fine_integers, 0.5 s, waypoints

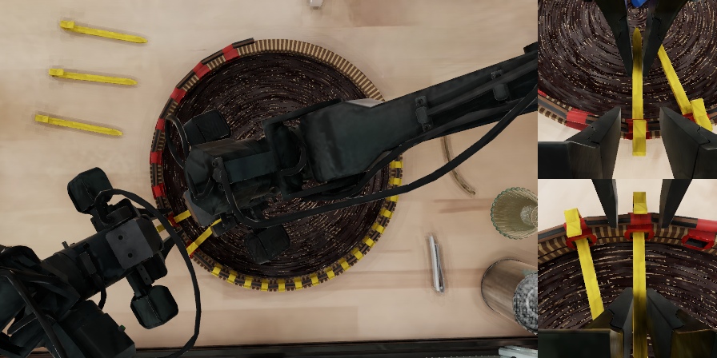R -156 66 42, -28 55 -79, 89 46 1, 7. L -182 115 63, 29 -58 -76, -89 -46 0, 25. Camera -127 -4 701, 0 -1 -100, -2 -100 1
-15579,6569,4217,-13220,-21656,-4641,749,-18231,11519,6328,22652,-13816,8256,2517

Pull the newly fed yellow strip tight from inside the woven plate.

-15040,5514,4187,-13325,-21659,-4605,1986,-18048,11523,6167,22563,-14068,8187,2610
